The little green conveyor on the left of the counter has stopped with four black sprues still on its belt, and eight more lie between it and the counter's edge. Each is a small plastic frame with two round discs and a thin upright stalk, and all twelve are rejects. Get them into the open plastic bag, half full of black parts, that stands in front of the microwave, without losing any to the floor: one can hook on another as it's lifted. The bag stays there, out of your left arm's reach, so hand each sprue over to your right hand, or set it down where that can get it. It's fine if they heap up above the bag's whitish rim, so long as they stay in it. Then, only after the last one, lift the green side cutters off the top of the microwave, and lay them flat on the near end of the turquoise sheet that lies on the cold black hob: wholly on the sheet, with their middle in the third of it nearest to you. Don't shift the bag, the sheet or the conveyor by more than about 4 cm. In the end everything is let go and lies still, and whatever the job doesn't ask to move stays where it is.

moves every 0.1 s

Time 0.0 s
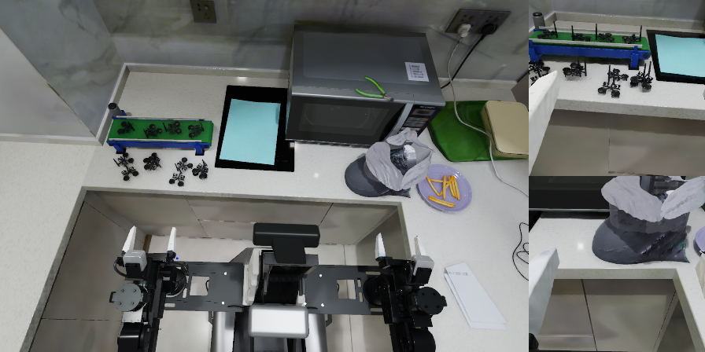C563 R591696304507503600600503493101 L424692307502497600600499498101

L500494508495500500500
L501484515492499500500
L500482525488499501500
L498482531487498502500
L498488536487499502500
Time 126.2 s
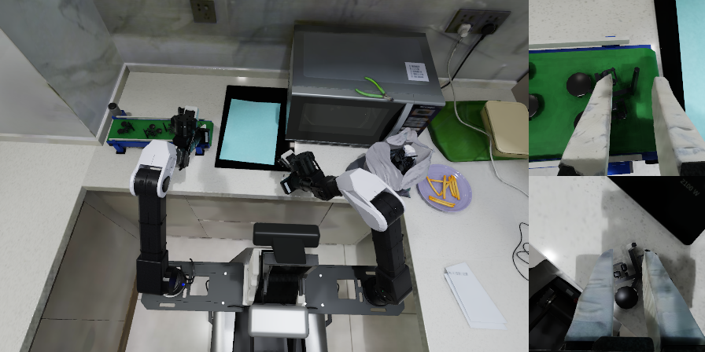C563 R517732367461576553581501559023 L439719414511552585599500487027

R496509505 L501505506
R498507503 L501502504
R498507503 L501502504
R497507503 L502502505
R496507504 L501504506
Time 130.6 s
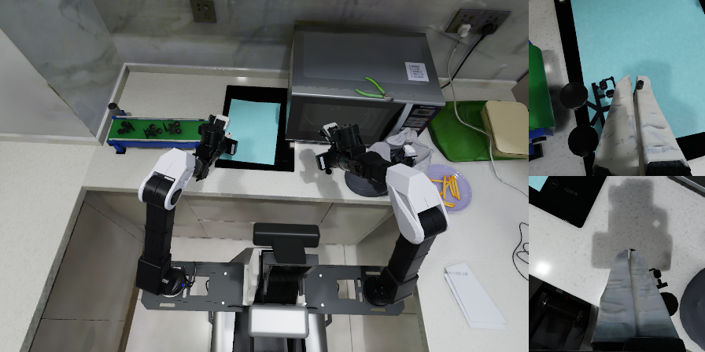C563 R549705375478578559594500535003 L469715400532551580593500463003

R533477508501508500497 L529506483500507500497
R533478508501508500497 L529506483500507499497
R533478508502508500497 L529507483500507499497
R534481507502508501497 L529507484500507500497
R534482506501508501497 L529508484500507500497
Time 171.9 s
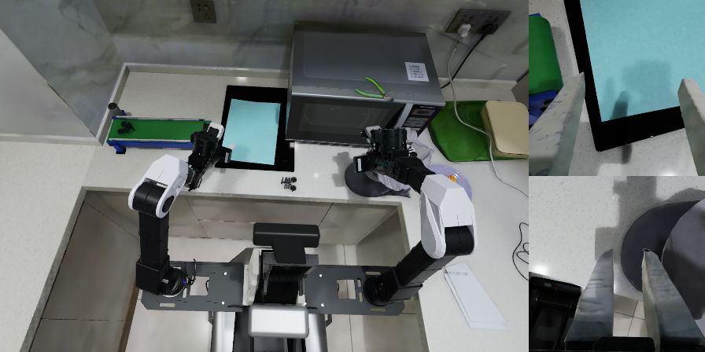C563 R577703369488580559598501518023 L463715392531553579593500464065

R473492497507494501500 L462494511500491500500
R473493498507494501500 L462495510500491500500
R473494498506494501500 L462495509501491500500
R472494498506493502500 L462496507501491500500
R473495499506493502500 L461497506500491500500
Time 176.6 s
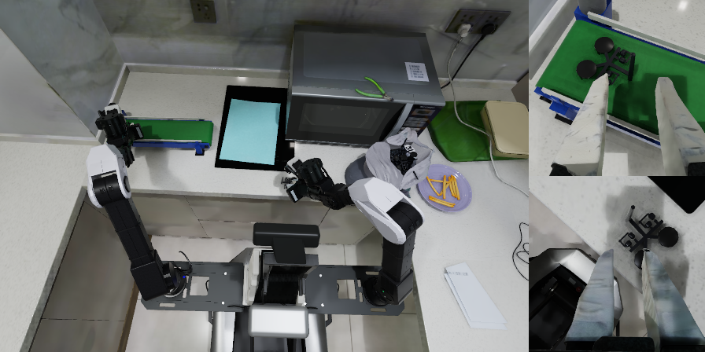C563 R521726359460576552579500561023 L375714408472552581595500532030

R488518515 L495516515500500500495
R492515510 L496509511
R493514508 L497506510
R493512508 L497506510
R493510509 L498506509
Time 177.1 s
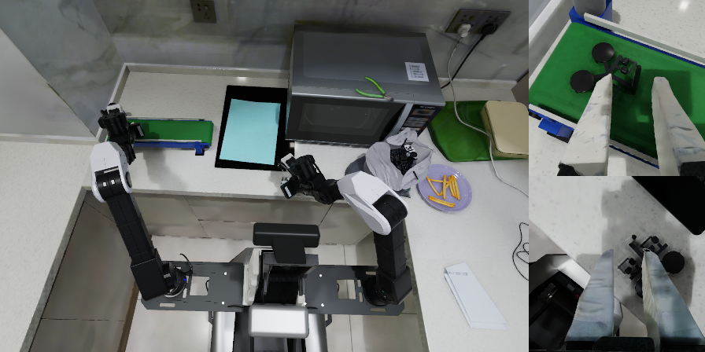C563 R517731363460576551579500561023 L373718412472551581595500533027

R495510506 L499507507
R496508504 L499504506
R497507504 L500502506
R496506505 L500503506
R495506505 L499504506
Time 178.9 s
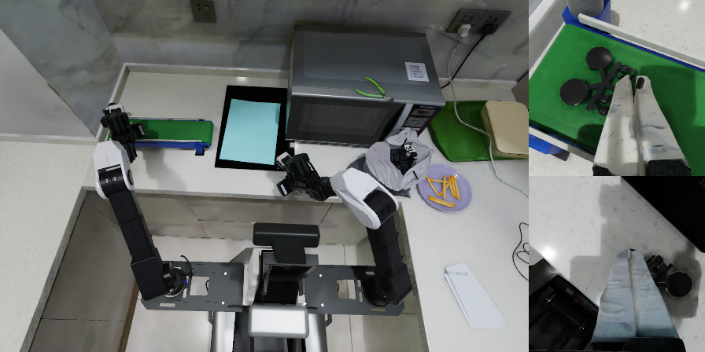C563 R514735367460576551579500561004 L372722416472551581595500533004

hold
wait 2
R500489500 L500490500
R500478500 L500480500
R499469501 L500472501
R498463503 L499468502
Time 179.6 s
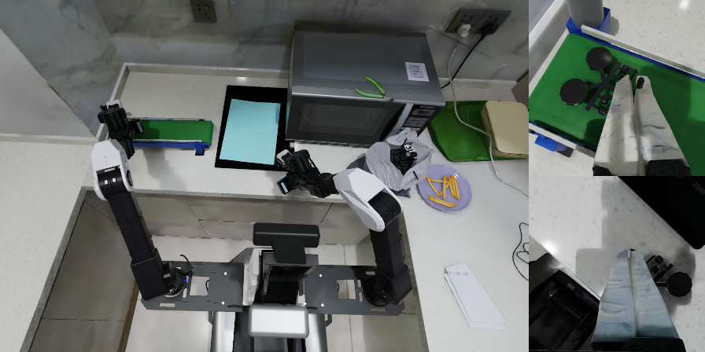C563 R515730367462578550579500561004 L372716416472552581595500533003

R498474502 L499479501
R499486502 L499491500
R500495501 L500499500
hold
hold
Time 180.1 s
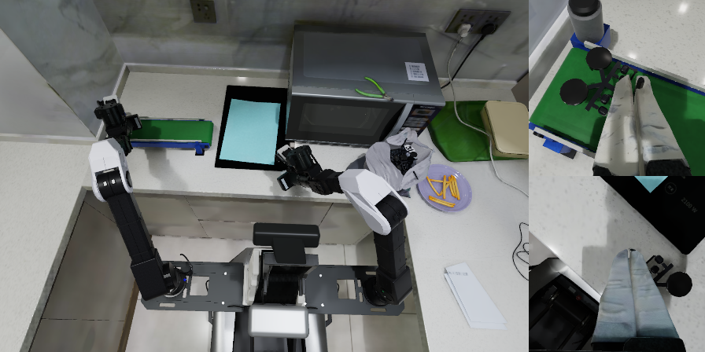C563 R514724367460576551579500561004 L372712417472551581595500533003

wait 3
R505496501500501500497 L510500497500502500497
R511492502500503500497 L520500494500504500497
R517488503500504500497 L530500490500507500497
R521484504500505501497 L536499489500508500497
R522483505500506501497 L538500488500508500497
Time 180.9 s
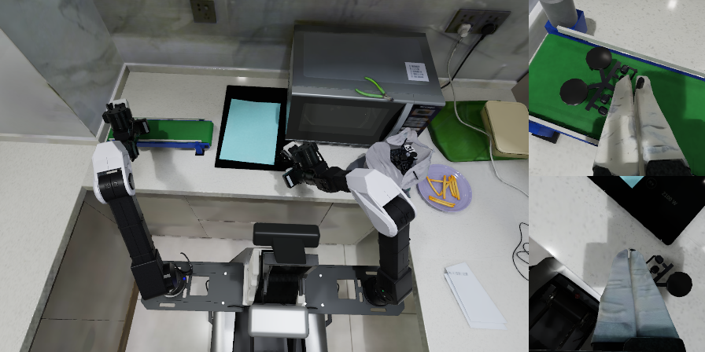C563 R520720368463577552582500557004 L383712413479551583597499525003

R522484504501506501497 L539500488500509500497
R522484504501505500497 L538500487499509500497
R523484503500506500497 L537500487499508500497
R523483504501506500497 L538499488500508500497
R522483505501506501497 L539500488500509500497
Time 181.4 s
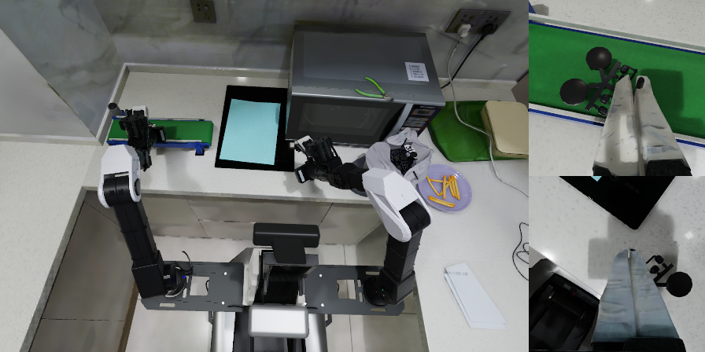C563 R529715369468577555586500551004 L398712407489551585599499513003

R522483504501506501497 L538500487500509500497
R522484504501506501497 L538500487500508500497
R522484504501505500497 L538499487500508500497
R522484504500505500497 L538499488500509500497
R522483505501506501497 L537499488500509500497
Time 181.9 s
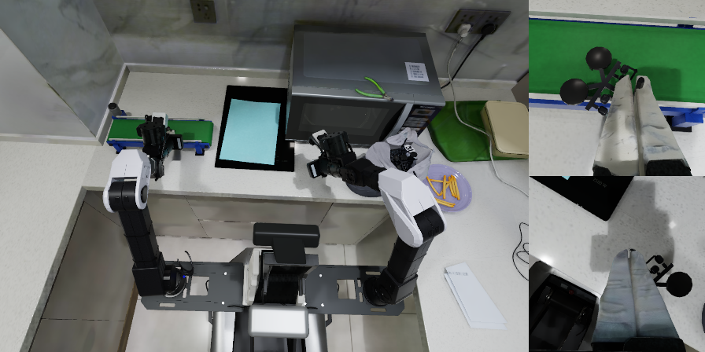C563 R539709370472578557590500543004 L416712401501552586600499499003

R522482505501506501497 L538500487500508499497
R522483504501505500497 L539500487500508499497
R522483505501505500497 L538500487500509500497
R522484504501506500497 L537499487500509500497
R522484504501506500497 L537500487500508500497
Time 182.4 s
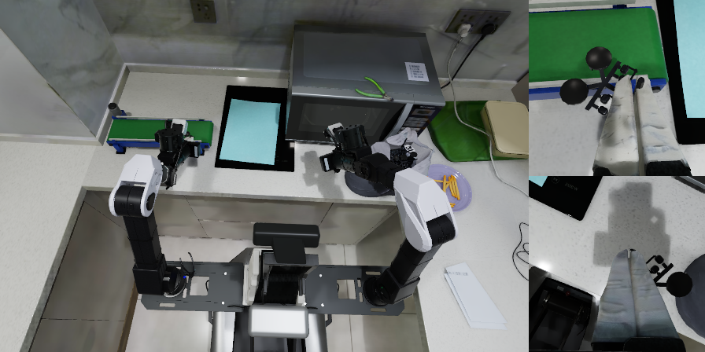C563 R550702372478577559594500534004 L436713394515552584599499484003

R521483504501505501497 L538500487500508500497
R522483505501505501497 L538500487500509500497
R522484505501506500497 L537500487500508500497
R522484504501506500497 L537501487500508499497
R522485504501505500497 L538503487500509499497
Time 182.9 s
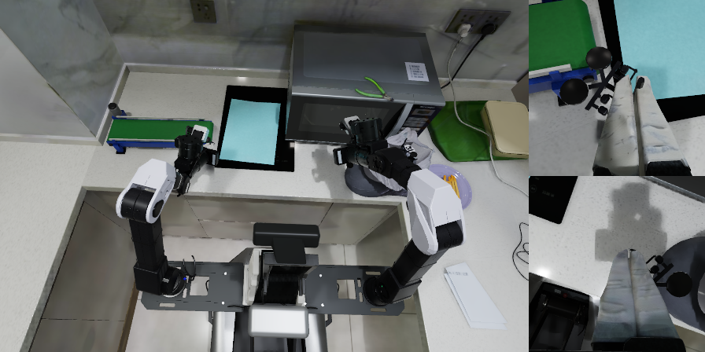C563 R560695373484577561597500526004 L454713388527552581595498470003

R523486505501506500497 L537504487500509500497
R524487505501506500497 L537505487500508500497
R523488505501505500497 L537506487500508500497
R524489505501505500497 L537507487500508500497
R524491505501506501497 L536509487499508500497
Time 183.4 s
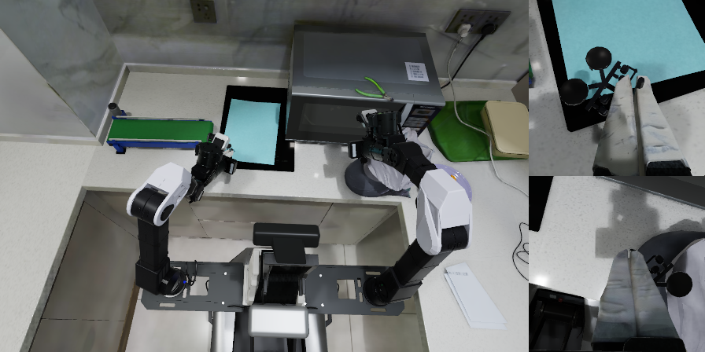C563 R571690375489577563599500517004 L471715382538552577590498457003

R525493505500506500497 L535511486499509500497
R525494505500506500497 L535511487500508500497
R525494506500505500497 L535512487499508500497
R526496506500505500497 L536512487499509500497
R526497507500506500497 L536511487500508499497
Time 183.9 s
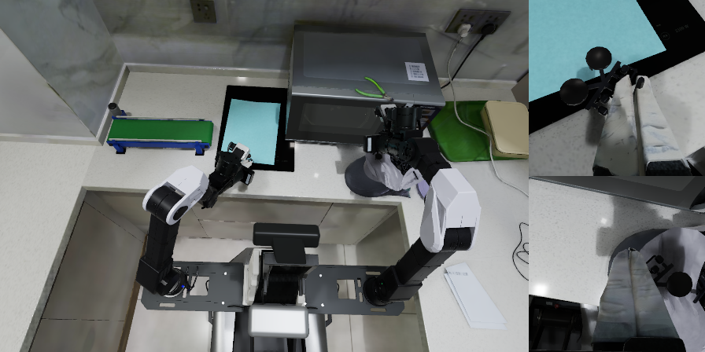C563 R583686377495576565600500508004 L487721375548553570583497445003

R526500507500506500497 L536511487500508499497
R525500507500505500497 L536511488500508500497
R526499506500505500497 L536510488500508500497
R525502506499505500497 L536509488500508500497
R525505506499506500497 L536509488500508499497
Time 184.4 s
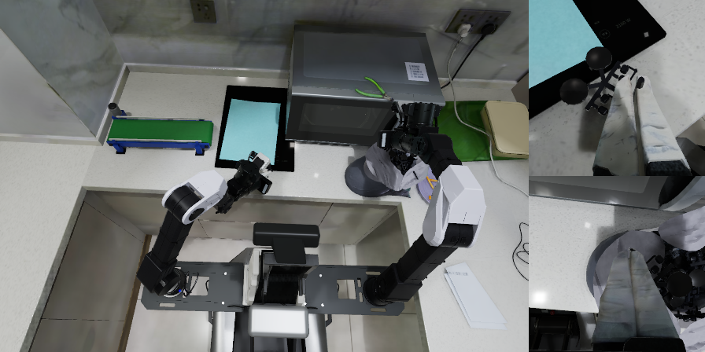C563 R593685379500576565600500500004 L503726369556553563576497435003

R519514505499504500497 L535511488500508499497
R514520504500503500497 L533512489500507500497
R507517501 L522509493500504500497
R503516499 L518508494
R501514500 L517509494500501500497
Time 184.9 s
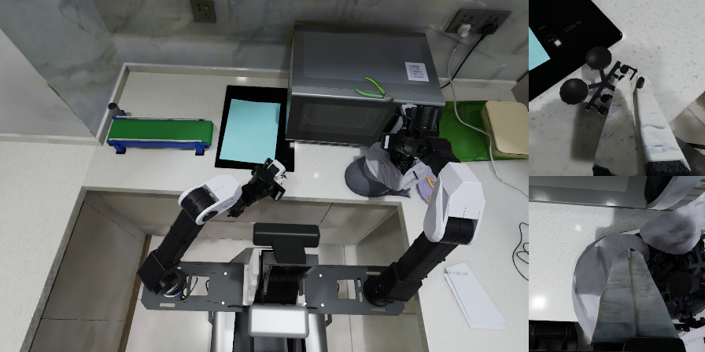C563 R599691381503576565600500496004 L515731365562553558570497429003

R501515499 L517509494500502500497
R501512499 L515508495
R501510499 L511506497
R501509499 L509505497500501499497
R501508499 L508504497
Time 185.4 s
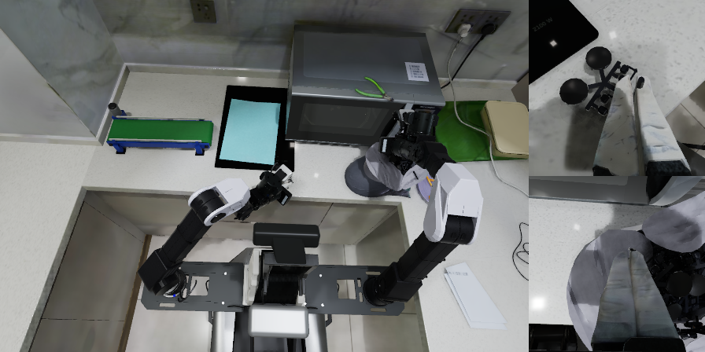C563 R599696381503576565600500496004 L522735362563553557569497427003

R501507499 L507504498
R501508499 L507504498
R500508499 L507504498
R500507499 L505503498
R500507499 L503501499
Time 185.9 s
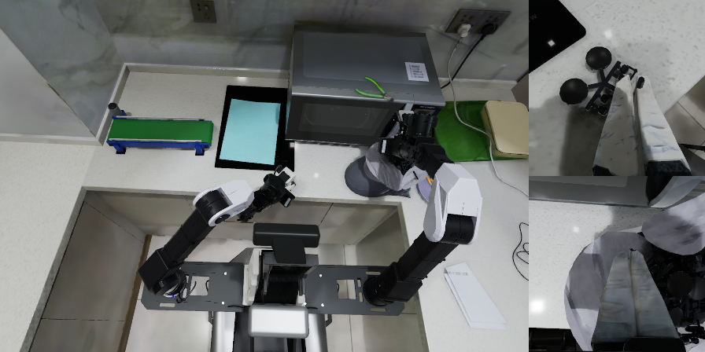C563 R599697382503575567600500496004 L524737361563553557568496427003

R500507498
R500506498
R500506498
R500506498
R500506498
R500506498
R500506498
R500505498
R500505498
R500504498
R500504498
R500503499
R500503499
R500503499
R500502499
R500502499
R500502499
R500502499
R500502499
hold
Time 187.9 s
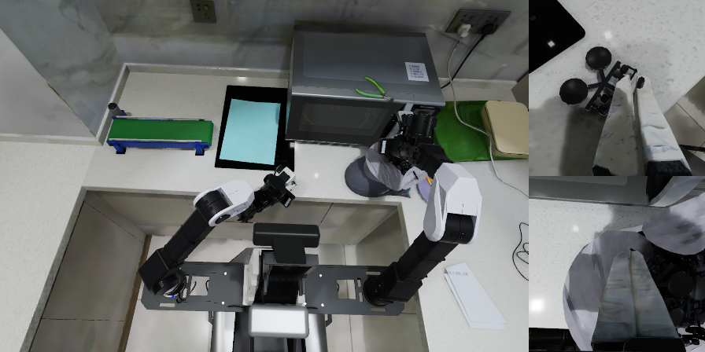C563 R599698381503575566600500496004 L524737361563553557568496427003

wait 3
R500503499
R500505499
R500506499
R500508499
R500507498
R500506498
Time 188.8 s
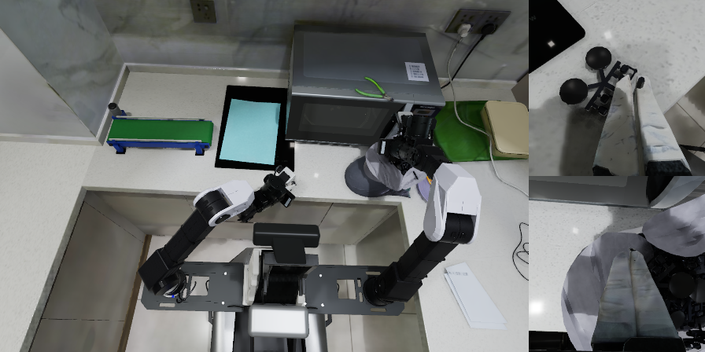C563 R599698382503574567600499496004 L524737361563553557568496427003

R500506498
R500506498
R500505498
R500505498
R500505498
R500504498
R500504498
R500498502
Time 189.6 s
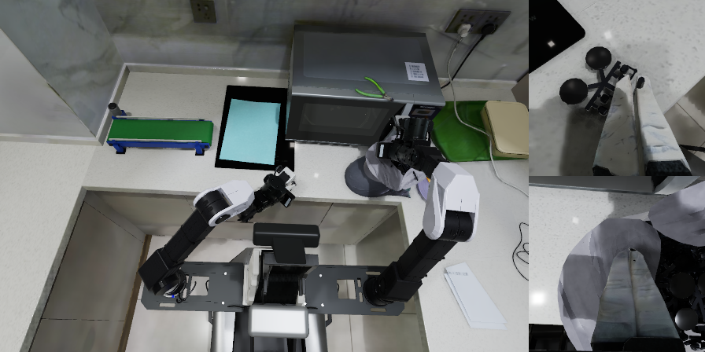C563 R599702380502577563600500496004 L524737361563553557568496427003

R500491504
R500491504
R500492503
R500492503503500500527 L500499500500500500540
R500493503502500500527 L500498500500500500540
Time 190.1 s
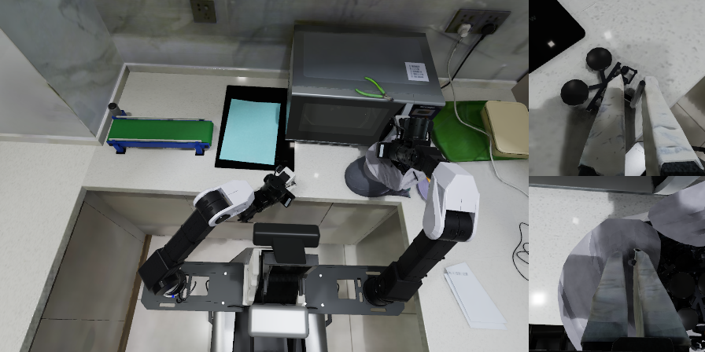C563 R599702380502577563600500496019 L524737361563553557568496427023

R500490502502500500518 L498490498500500500540
R500487501 L495483495500500500531
R500483500 L490472493501500500518
R500480500 L485469492500499500507
R501479499 L476475494500497500500
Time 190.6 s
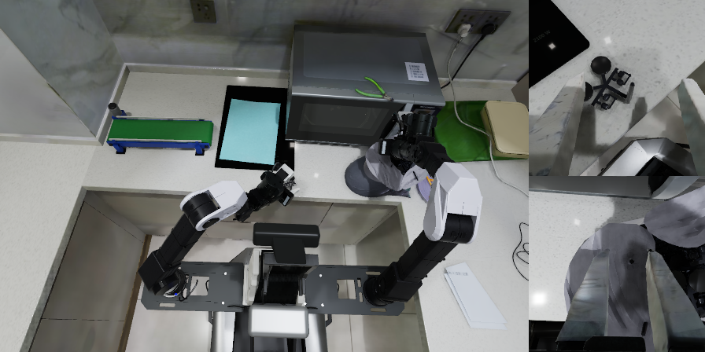C563 R599697380502577564600500496029 L521726359564552557569496427064

R501479499 L470481496500495500500
R503480497503499500500 L464489497500493501500
R505481495504499500500 L463493497500492501500
R509486490505499500500 L462494497500492501500
R511489488507499500500 L462494498500493501500
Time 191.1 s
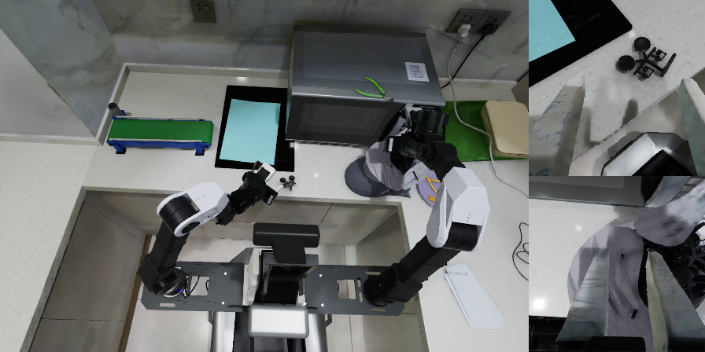C563 R600690379501574567600501497029 L507721358557552564576497435064

R512493486507499500500 L462494498500493500500
R513495486507498500500 L462494498500492500500
R513496486508498500500 L462494497500492501500
R514497485508499500500 L462493497500492501500
R513497485507499500500 L462493498501492500500
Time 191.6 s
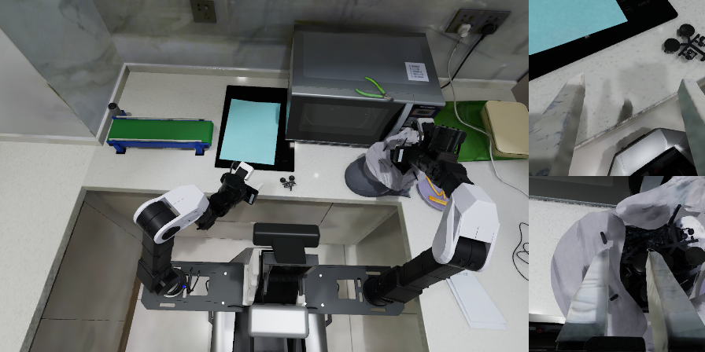C563 R606689373498566575600501501029 L489718357548552570583498445064

R513496485507499500500 L462494498501492500500
R513497486508499500500 L462495497500492501500
R513498485508499500500 L462494497500492501500
R514498485507499500500 L462493497500493500500
R514498485507499500500 L462494497500493500500
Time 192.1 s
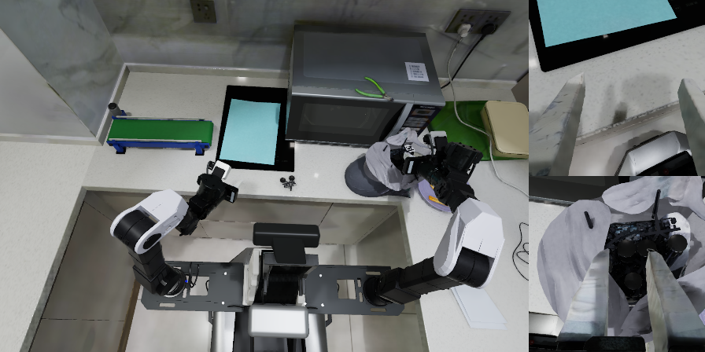C563 R611689366494556583600502506029 L470714358537551578590498457064

R514500486508499500500 L462494497500492501500
R513502486507499500500 L463495496500492501500
R513504486507500500500 L463495496500493500500
R512504487507500500500 L464495496500493500500
R508504491504500499500 L475497498500495501500
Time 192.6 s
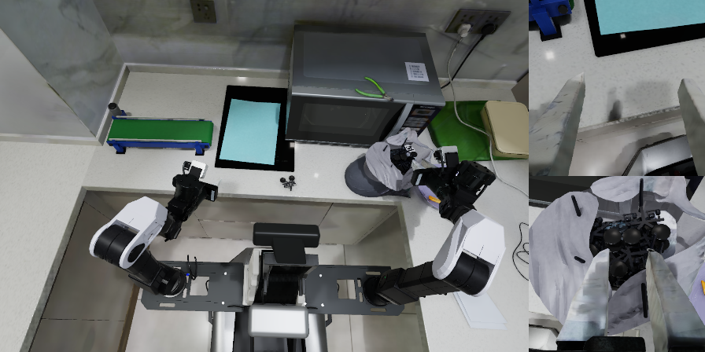C563 R616690360492546588600502508029 L455712357528550582595499468064

R507504493503500499500 L480497498500496501500
R506503494504499500500 L480498497500496500500
R506505493504499500500 L480497497500495500500
R506505494 L483498497499497500500
R505505496502500500500 L487499498500498500500
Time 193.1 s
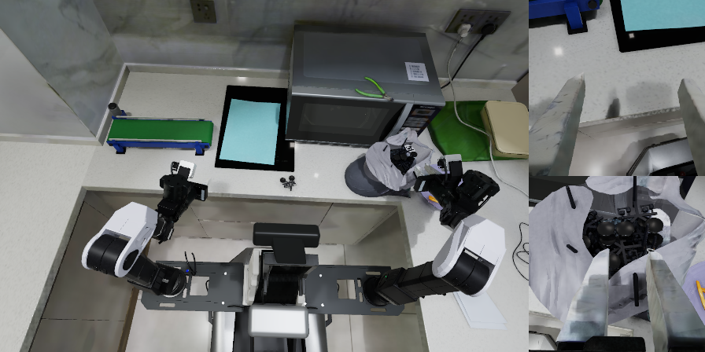C563 R618692357491540591600500510029 L445710357523551583597499474064

R503503497 L488498499500497501500
R502504497501500500500 L491499498
R502503498 L491499498500499500500
R503503498502499500500 L491499499500498500500
R503503498 L491499499
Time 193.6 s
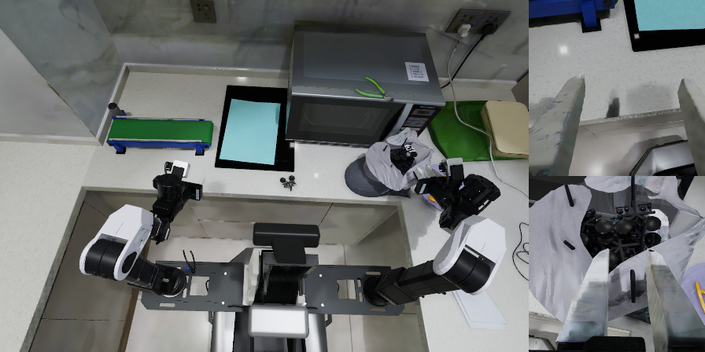C563 R619693356490537592599500511029 L441710356520551584597499477064

R502504498 L494499499
R501502499 L497500499
hold
hold
hold
hold
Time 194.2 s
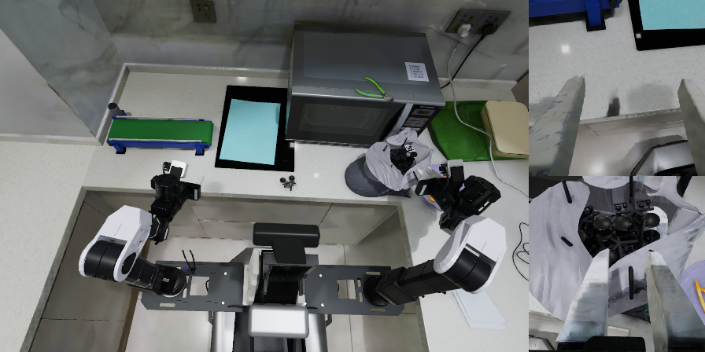C563 R620693356490537592599500511029 L440710356519551584598500478064

R501507500503500500491
R501513501506500501491
R501522501505500502494
R501525501504499502500
R501521500502500503500
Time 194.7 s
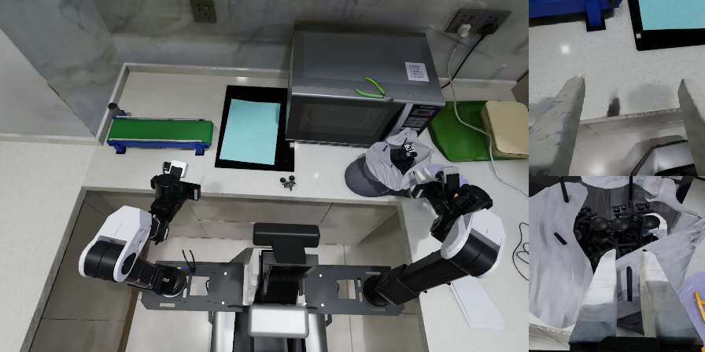C563 R620698356489527596599498512020 L440709356519551584597500478064

R501519500500500503500
R500515500
R501513500500500501500
R500512500
R500509500
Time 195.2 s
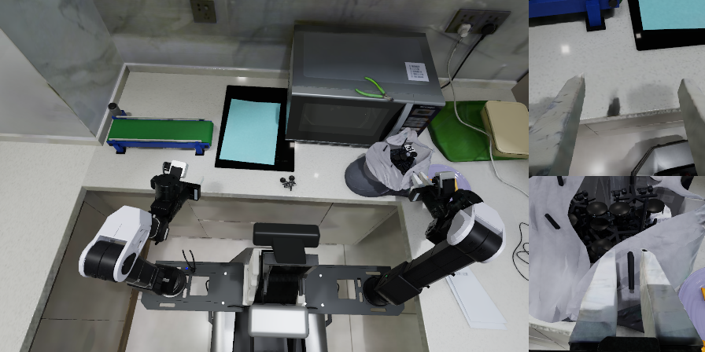C563 R621703356489526596599498512020 L440709356519551584597500478064

R500509500
R500508501
R499509500
R499506500
R499503500
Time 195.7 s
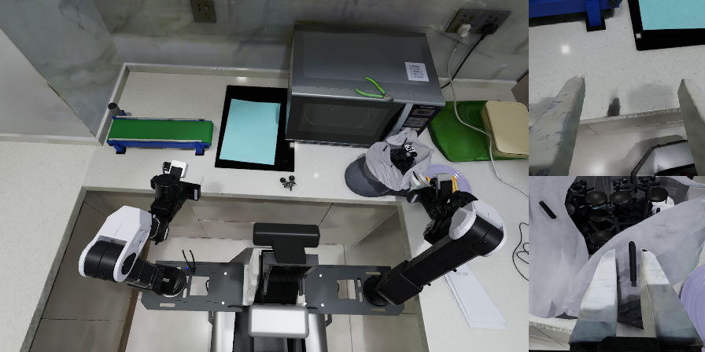C563 R621706357489526596599499512020 L440709356519551584597500478064

hold
hold
hold
R500500500501500501480
R500500500501500501480
R500502500500500501493
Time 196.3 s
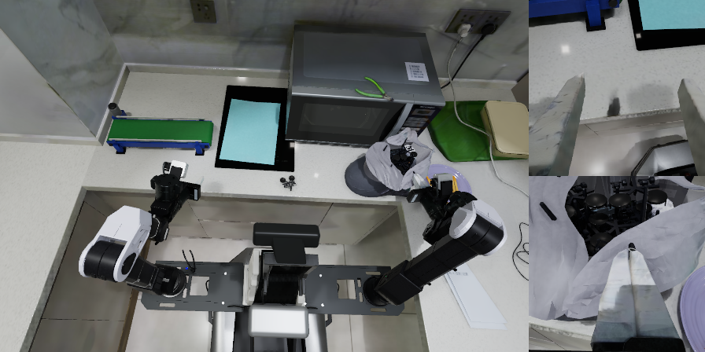C563 R621706357489525596599499512004 L440709356519551584597500478064

hold
hold
hold
R500494500
R500487500
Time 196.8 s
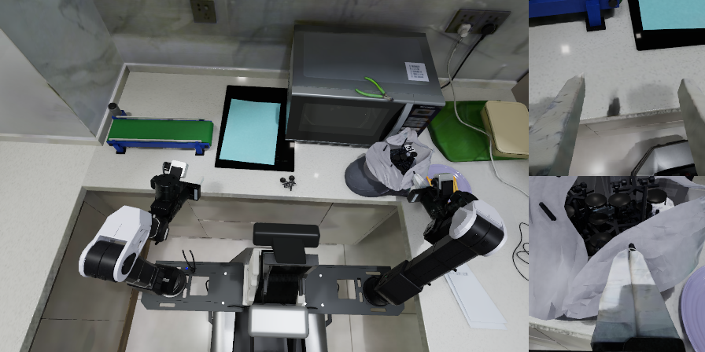C563 R621706357488526596599501512004 L440709356519551584597500478064

R499477501
R499470502
R500465503503500497497
R500463505504500497497
R499466505504500497497
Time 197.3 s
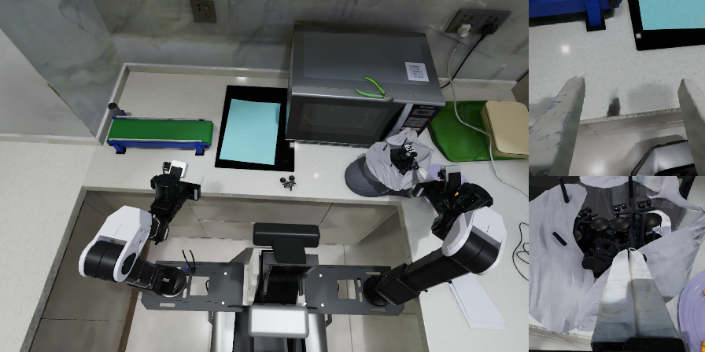C563 R620697358488528595599503512004 L440709356519551584597500478064

R499470505503500497497
R499480503503500497497
R499486501503500498497
R499493500
R500495500
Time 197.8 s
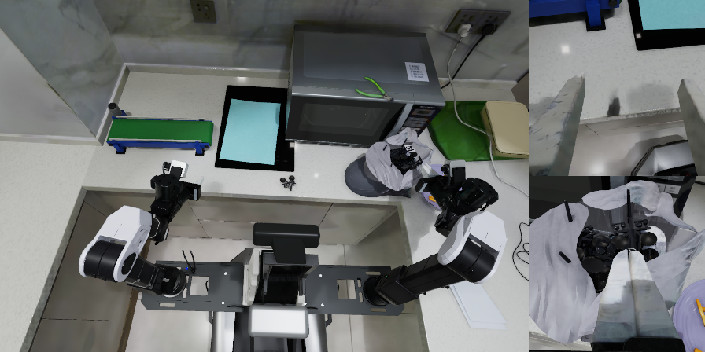C563 R620692358488527596599502511004 L440709356519551584597500478064

R500495500
R500495500
R500496500
R500497501
hold
hold
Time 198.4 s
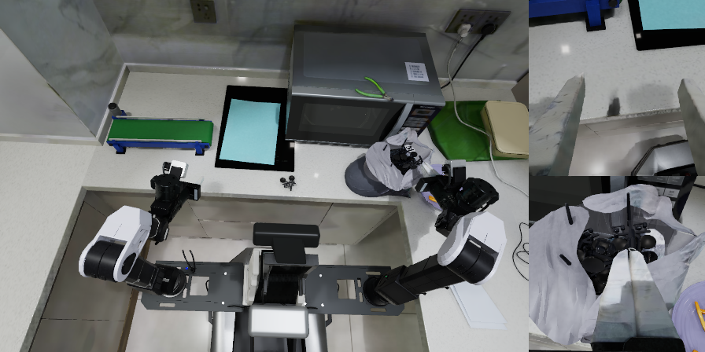C563 R620691359489526596599501512004 L440709356519551584597500478064

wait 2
R498499503495500499497
R496497506489500498497
R493492510485500496497
R492489512484500496497
R490490513483500496497
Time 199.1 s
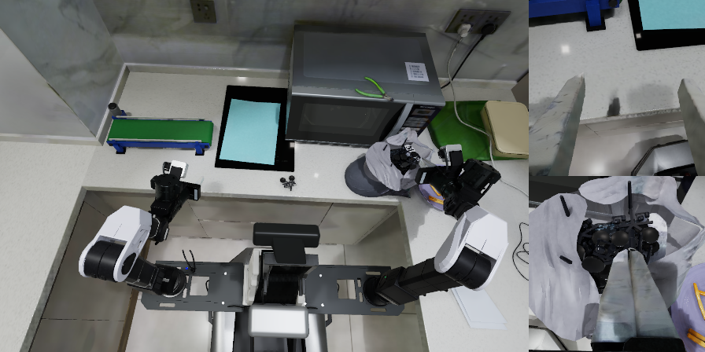C563 R619690362493549587600500508004 L440709356519551584597500478064

R491492513482500496497
R490494514482499497497
R491498515481499497497
R491502515481500497497
R491504515480500498497
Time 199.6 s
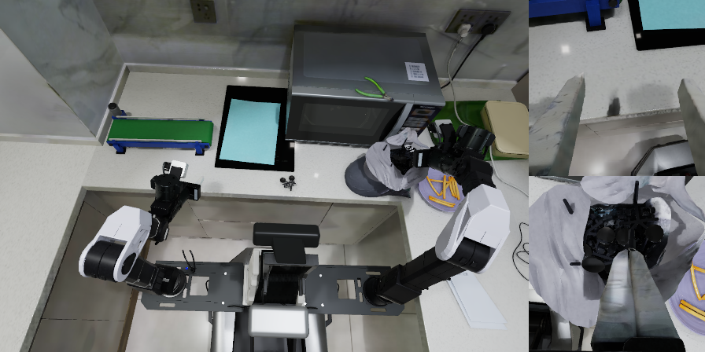C563 R616686367498574568600497506004 L440709356519551584597500478064

R491506516480500498497
R492508517480500498497
R491511517479500498497
R491514517478500498497
R493519515483500499497
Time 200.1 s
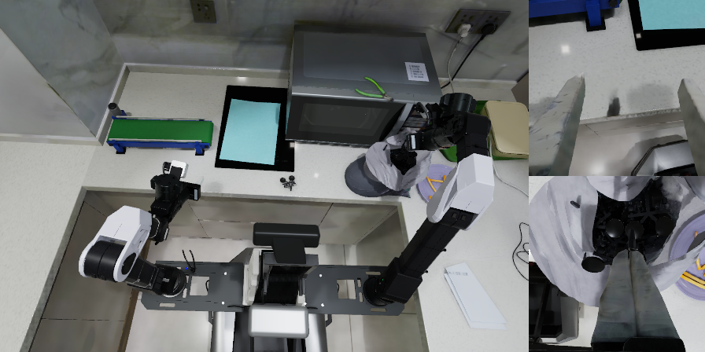C563 R612685373503591542600495505004 L440709356519551584597500478064

R496524513489499500497
R498523507491500500497
R498516505493500499497
R498510504496500500497
R499510503
